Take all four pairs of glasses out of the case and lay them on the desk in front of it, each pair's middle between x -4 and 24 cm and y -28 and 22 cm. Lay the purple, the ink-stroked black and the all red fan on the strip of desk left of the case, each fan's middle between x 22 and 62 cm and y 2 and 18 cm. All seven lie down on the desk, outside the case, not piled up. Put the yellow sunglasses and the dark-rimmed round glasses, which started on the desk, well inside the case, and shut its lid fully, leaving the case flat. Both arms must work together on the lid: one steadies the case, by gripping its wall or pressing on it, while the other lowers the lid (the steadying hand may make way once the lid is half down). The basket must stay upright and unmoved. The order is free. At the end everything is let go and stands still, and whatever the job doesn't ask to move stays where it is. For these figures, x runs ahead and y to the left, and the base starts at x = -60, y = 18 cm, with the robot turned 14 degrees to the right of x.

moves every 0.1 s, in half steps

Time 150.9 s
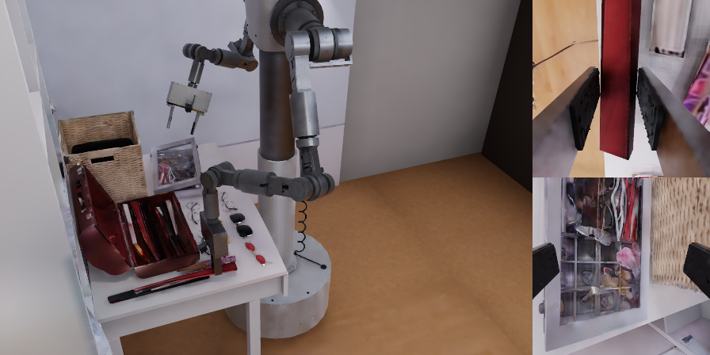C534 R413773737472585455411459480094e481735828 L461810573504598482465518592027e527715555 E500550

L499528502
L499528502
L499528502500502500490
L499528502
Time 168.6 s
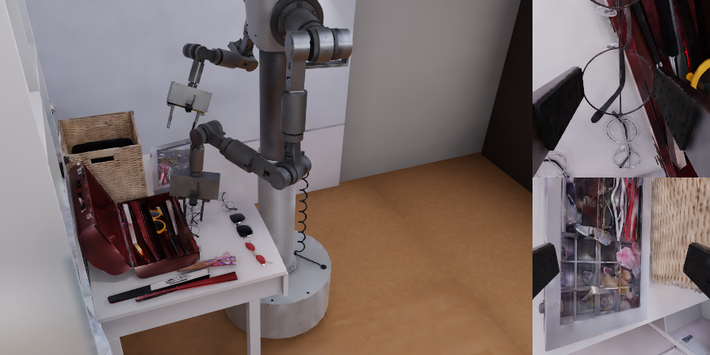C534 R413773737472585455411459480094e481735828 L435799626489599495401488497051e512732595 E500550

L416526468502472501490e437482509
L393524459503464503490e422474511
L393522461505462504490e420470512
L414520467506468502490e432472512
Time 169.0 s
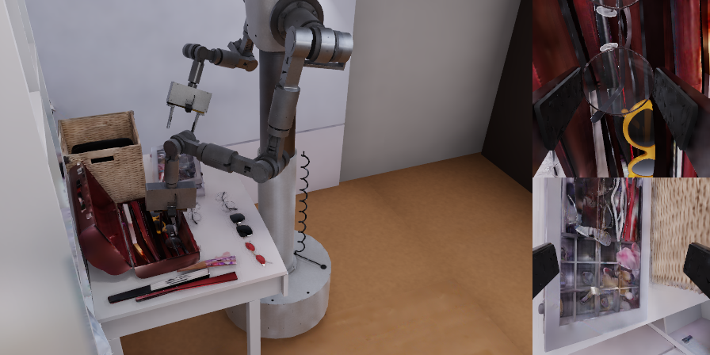C534 R413773737472585455411459480094e481735828 L414805617489599494405487472051e499727597 E500550

L441508479504478501490e454480508
L477500493502492501490e480492503
L494498500
hold
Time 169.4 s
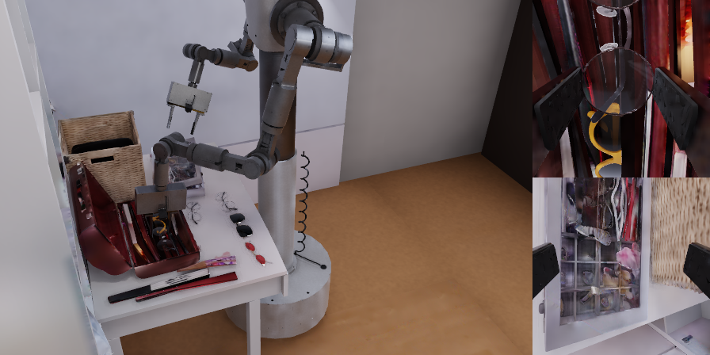C534 R413773737472585455411459480094e481735828 L408805615488599495407487465051e493725598 E500550

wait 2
L502512501
L504524499
L506528500
L504528499
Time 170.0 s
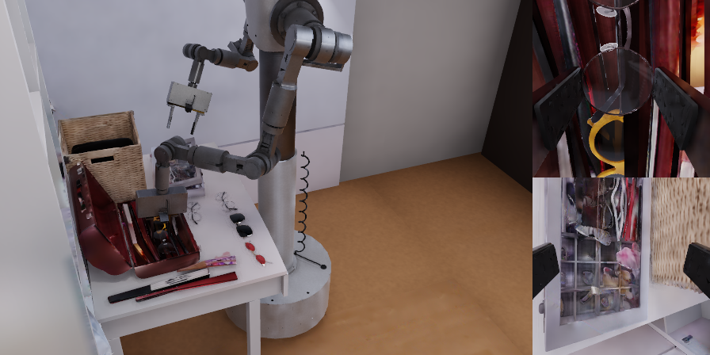C534 R413773737472585455411459480094e481735828 L409809615488599495407487465051e494725599 E500550

L504524499
L502514501
L500508500
L500504500500500500514
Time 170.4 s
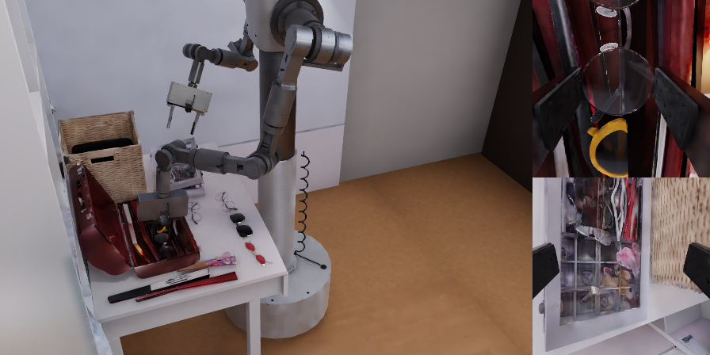C534 R413773737472585455411459480094e481735828 L409812615488599495407487465055e494725599 E500550

L500500500500500500509
hold
hold
hold
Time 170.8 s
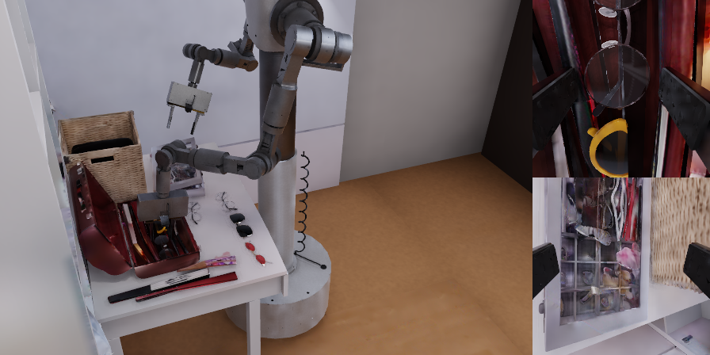C534 R413773737472585455411459480094e481735828 L409812615488599495407487465060e494725599 E500550

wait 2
L500478500
L500454500
L482430497498500506534
L465414492497498512534
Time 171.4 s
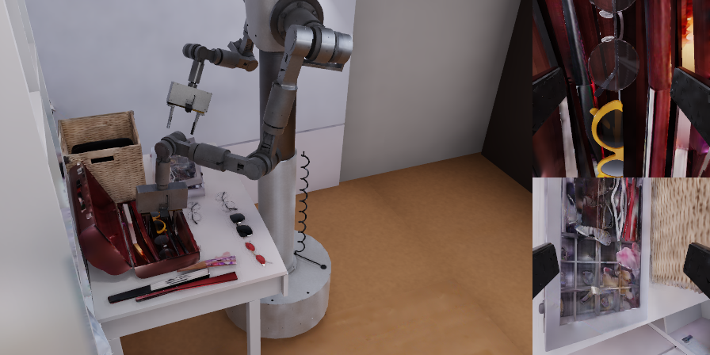C534 R413773737472585455411459480094e481735828 L408801616486599495407485465086e494725598 E500550

L451410490494498515516
L444410491493500517500
L443410490493500517500
L443410488493500517500
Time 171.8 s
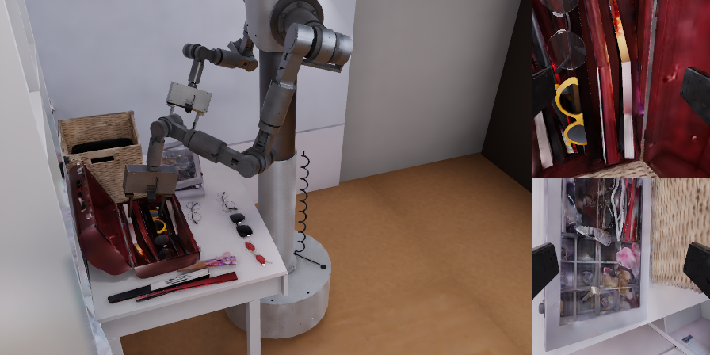C534 R413773737472585455411459480094e481735828 L396782613474596489410472466094e489722596 E500550

L437410488493500517500
L433412487493500517500
L427418488493500519500
L423424486493500519500
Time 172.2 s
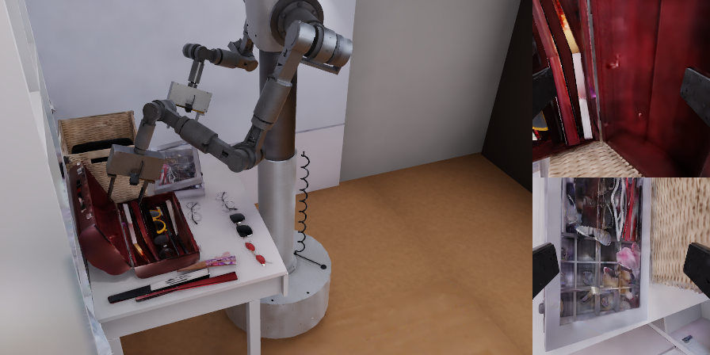C534 R413773737472585455411459480094e481735828 L381764610462591484415459468094e481716596 E500550

L420428488495500517500
L416428487495500517500
L452460493497500510500
L488488499
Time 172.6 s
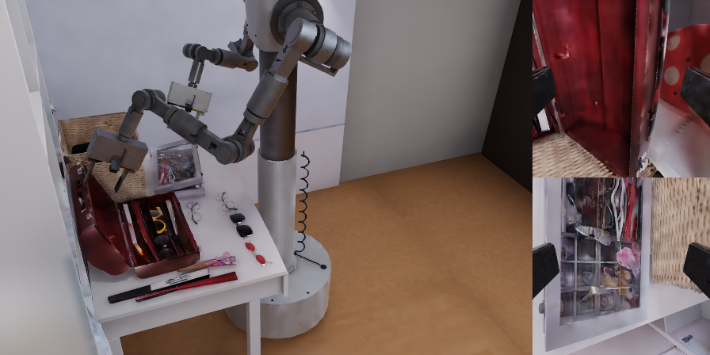C534 R413773737472585455411459480094e481735828 L368751608452586482420449469094e473710595 E500550

hold
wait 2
R499506487e496502491
R498522456497504495500e491506466
R499538415496506491500e485510435
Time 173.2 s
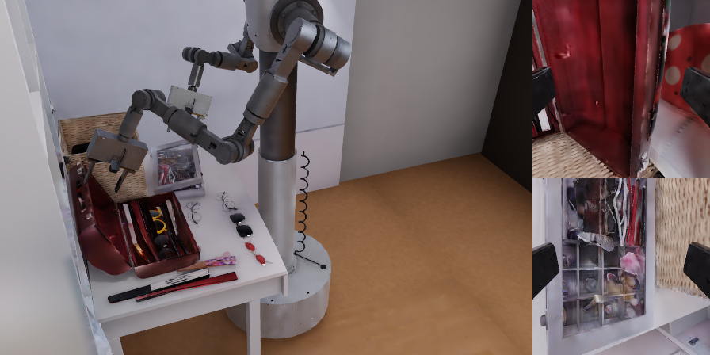C534 R413777732473585455409462482094e481736823 L367751608453586482419449469094e473710596 E500550

R505546379496506491500e480510409
R513552350496506493500e478506392
R522548332e476500379
R533540322500498500500e476490371
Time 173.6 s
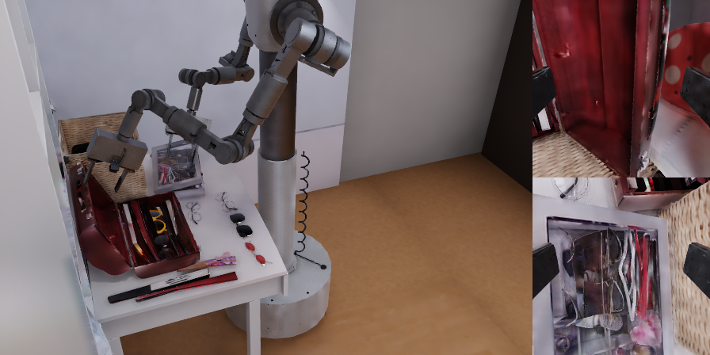C534 R417789700475586455407466487094e477737801 L367751609453586482419449470094e473710596 E500550

R537528330503496503500e475482373
R537516344502494507500e480476384
R531508374501492511500e486476407
R524502405501494511500e491478429
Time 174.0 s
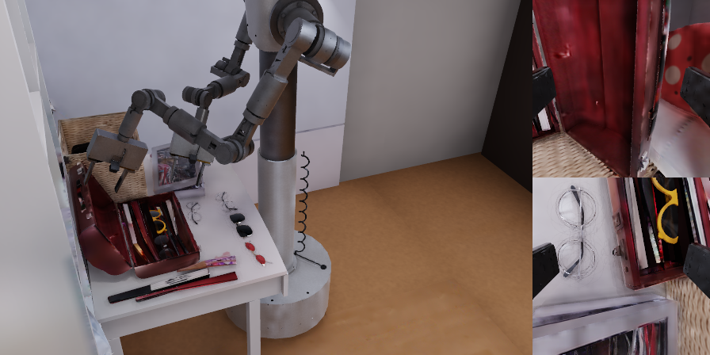C534 R424793671473585455409462482094e473733780 L367751609453586482419449469094e473710596 E500550

R516496442500496506500e496486455
R506498479e499494481
R501500496
hold
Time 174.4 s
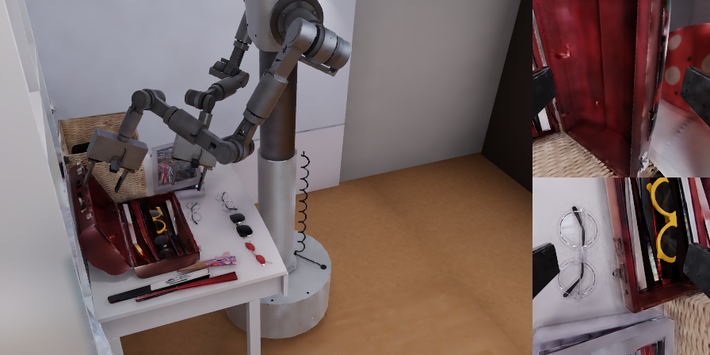C534 R426793665472585455410460481094e472731775 L368751608453586482419449469094e473710596 E500550

hold
hold
R495510495500500500460 L491508495
R493518490500500500460 L483516493
R491520489500500500465 L481518493
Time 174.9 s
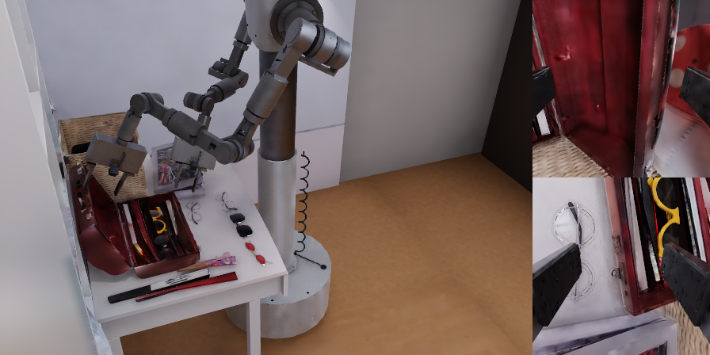C534 R424796665472585456410460481053e471731774 L366755608453587482419450469094e473710596 E500550

R492520485500500500481 L481518493
R492522485500500500492e474492491 L479518492
R491518487e473494494 L483516495
R489518489 L487516496
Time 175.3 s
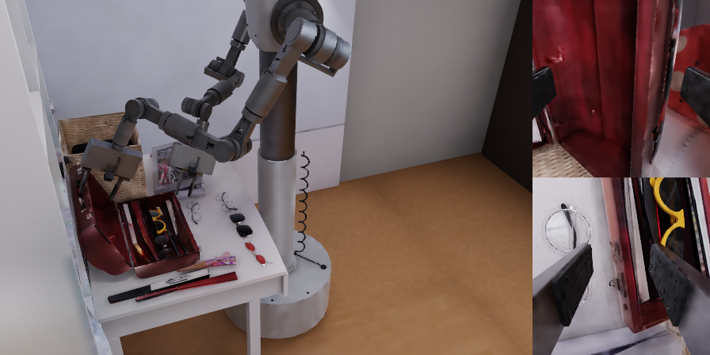C534 R422800662472585456410460481041e468729772 L362759606453587482419450469094e472709596 E500550

R491522487 L487520494
R491522487 L489522495
R491520487 L489522495
R491522487e477490487 L487522496
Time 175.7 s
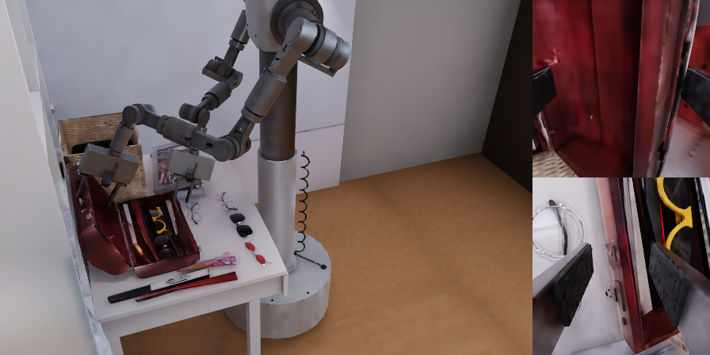C534 R420805659472585456410460481041e466728769 L360763605453587482419450469094e471708597 E500550

R493516490e477492492 L490516497
R492512492 L490516497
R496510493 L488518497
R498510493 L490518497
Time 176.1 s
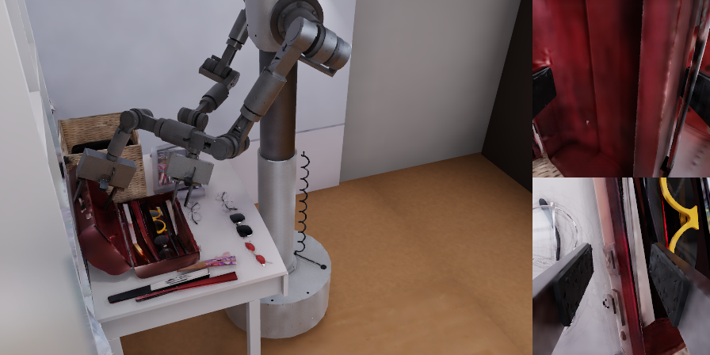C534 R419808658472585456410460481041e463726768 L357767605453586482419450470094e470708597 E500550

R498508493 L493518496
R497506495 L493516496
R499506496 L492514498
R499506496e485494496 L492514498
